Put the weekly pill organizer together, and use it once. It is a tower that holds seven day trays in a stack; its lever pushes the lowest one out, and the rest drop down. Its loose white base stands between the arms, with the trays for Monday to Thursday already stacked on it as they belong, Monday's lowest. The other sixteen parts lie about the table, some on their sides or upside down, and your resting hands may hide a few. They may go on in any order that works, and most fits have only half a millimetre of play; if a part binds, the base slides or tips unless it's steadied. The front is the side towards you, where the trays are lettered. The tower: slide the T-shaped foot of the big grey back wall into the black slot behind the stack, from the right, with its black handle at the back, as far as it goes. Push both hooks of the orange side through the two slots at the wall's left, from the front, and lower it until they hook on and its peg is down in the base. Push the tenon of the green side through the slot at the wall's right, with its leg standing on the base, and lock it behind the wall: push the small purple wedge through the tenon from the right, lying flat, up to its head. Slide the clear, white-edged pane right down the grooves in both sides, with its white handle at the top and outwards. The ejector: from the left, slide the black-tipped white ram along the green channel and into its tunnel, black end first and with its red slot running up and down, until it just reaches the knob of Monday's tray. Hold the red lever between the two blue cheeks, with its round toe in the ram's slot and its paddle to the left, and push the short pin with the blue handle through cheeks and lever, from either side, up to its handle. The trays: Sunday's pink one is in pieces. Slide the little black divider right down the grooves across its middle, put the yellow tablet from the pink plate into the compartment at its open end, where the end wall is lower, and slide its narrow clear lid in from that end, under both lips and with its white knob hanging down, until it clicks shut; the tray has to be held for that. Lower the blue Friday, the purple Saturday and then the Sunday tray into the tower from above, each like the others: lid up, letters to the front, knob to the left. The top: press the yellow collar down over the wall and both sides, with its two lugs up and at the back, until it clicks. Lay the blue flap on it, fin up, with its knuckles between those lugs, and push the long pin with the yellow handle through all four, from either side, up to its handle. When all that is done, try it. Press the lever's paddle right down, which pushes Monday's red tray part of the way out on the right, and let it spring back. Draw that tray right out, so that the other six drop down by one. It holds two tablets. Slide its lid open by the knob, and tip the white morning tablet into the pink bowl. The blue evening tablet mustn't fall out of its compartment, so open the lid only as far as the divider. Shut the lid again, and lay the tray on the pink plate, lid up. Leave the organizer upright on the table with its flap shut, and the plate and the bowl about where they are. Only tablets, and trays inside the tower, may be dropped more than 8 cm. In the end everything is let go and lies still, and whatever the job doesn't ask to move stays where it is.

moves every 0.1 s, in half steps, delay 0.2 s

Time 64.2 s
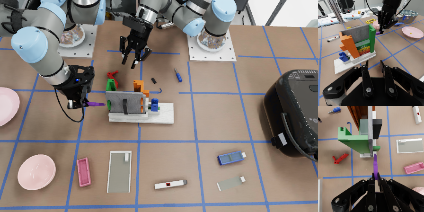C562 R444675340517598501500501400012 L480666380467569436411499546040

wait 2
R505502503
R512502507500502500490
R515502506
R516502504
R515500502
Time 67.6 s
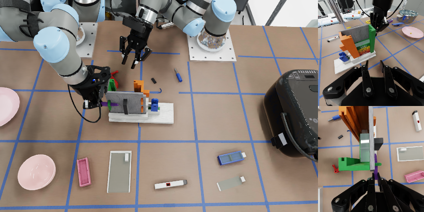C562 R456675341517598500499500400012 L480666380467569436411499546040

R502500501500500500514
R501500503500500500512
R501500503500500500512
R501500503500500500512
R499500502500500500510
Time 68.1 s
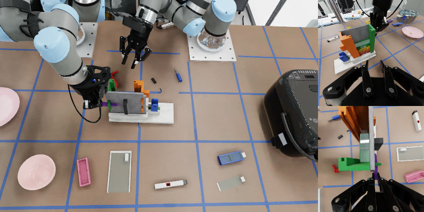C562 R456675341517598500499500400013 L480666380467569436411499546040

hold
hold
hold
hold
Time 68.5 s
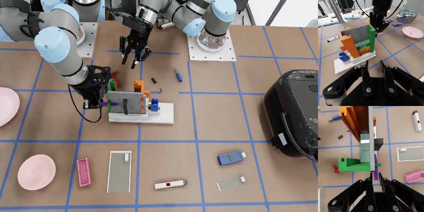C562 R456675341517598500499500400024 L480666380467569436411499546040

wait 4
R498478499
R494458499
R497440489496470500508
R502430480490442501508
R513440468483400502508
R522454457479366504508
R533468450476342505500
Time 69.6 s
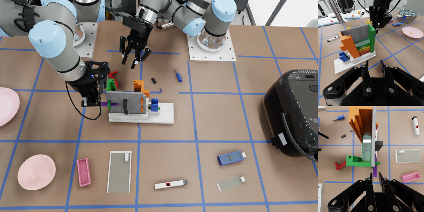C562 R456669340517599500509499400026 L480666380467569436411499546040

R536480444474326506500
R539488442474320506500
R540492440474316506500
R542494441475314507500
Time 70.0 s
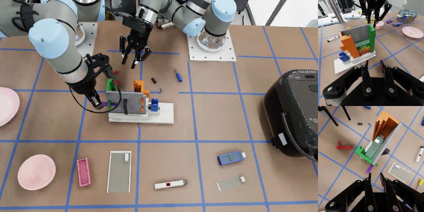C562 R458664334515599500565491424032 L480666380467569436411499546040

R542496441475312507500
R543498439478310506500
R543500439480308507500
R544500438482306508500
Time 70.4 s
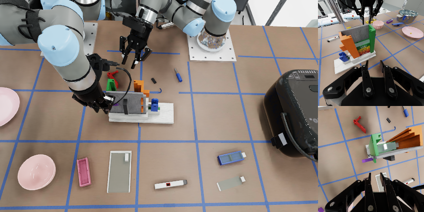C562 R463663327512599500599488490032 L480666380467569436411499546040

R544502438482304508500
R544502438483302506500
R545502436484300507500
R545510436485296506500
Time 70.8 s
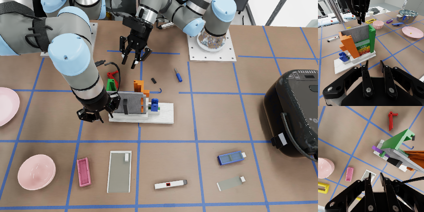C562 R467663320509600500579493560032 L480666380467569436411499546040

R545516436487294507500
R546534434489292508500
R546552434489290508500
R546578434491288509500
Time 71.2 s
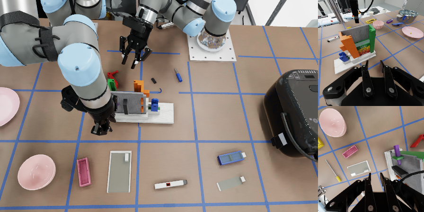C562 R472663314507600500518499598032 L480666380467569436411499546040

R547600432492288507500
R546618434493294508500
R544630438494300506500
R539628442496320507500
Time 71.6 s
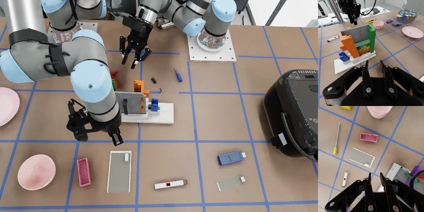C562 R476669307504600500447502585032 L480666380467569436411499546040

R536620449497340505500
R529600461500372504500
R523578472500404504500
R514550483501440503500
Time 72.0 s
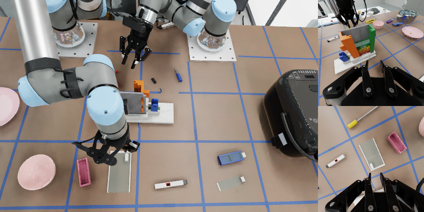C562 R481682300501600500405501530032 L480666380467569436411499546040

R510530490499464502500
R506518494500482500500
R504510497500490500500
R503506499
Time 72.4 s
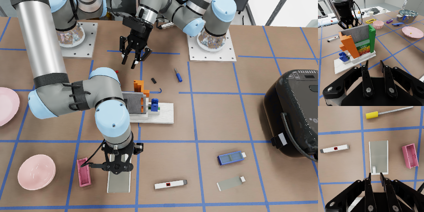C562 R482689298500600500400500499032 L480666380467569436411499546040

R503504499
R503504499
hold
hold
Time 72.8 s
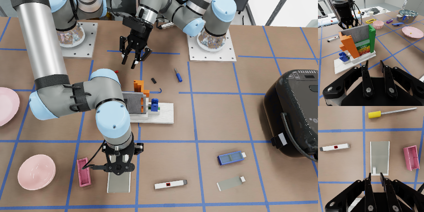C562 R483690297500600500400500496032 L480666380467569436411499546040

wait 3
R500516500
R500534500
R499556502
R499574502
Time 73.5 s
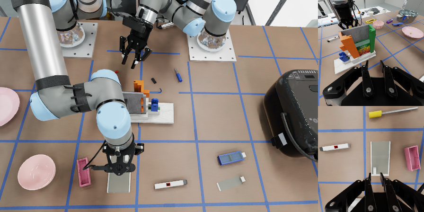C562 R483691297500600500400500495032 L480666380467569436411499546040

R499572502
R499566502
R499550502
R499538502
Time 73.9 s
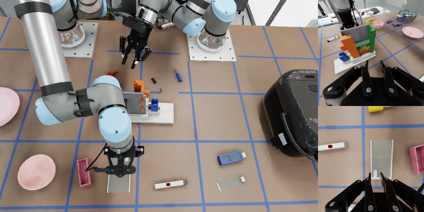C562 R483698297500600500400500496032 L480666380467569436411499546040

R499524502500502500494
R499516502500502500494
R499510502500500500468
R499506502500500500468
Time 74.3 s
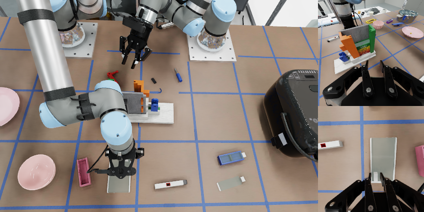C562 R483703297500600500400500496032 L480666380467569436411499546040

R498504503500500500471
R498502503500500500474
R499502502500500500483
R499502502502500501487
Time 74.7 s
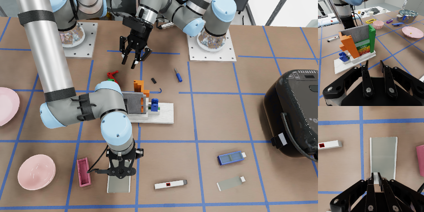C562 R483704297500600500400500496015 L480666380467569436411499546040

R499502502502500501487
R499502502502500501487
hold
hold
hold
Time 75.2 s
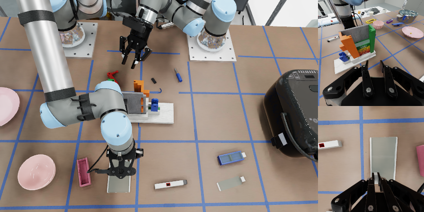C562 R483704297500600500400500496013 L480666380467569436411499546040

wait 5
R499482502 L509490491512498502477
R499464502 L517478482525496505477
R503424502501512494490 L537456463549490507477
R507386499501526487490 L553434447569484509490
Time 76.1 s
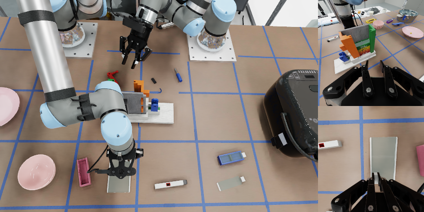C562 R483704297500600500400500496013 L480666380467570437411499546040

R516358500506562469490 L569416422585478511486
R521344500512592454490 L581402405595474514500
R530338500524618445490 L582400378589474522500
R533334502535632437490 L581400355577476530500
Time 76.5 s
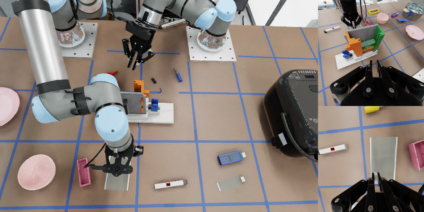C562 R484693298505600501400505507013 L485661374468583455409486539017

R535334503548638435490 L572408334561478539500
R535332503556640433490 L566418317546480544500
R535336503564632435490 L560426307537482548500
R533342502567624437490 L557432300532484550500
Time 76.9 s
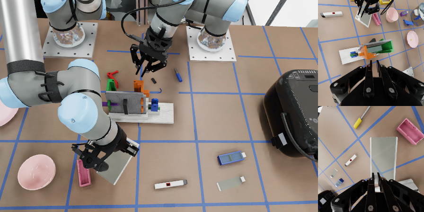C562 R488674298532595504422524557013 L494650357462590481408466521017

R529360502565604445490 L555438304530486549500
R524378502561588452490 L552442309528486548500
R518404501551566462490 L546448331525488541500
R513424501542550471490 L540456351522490538500
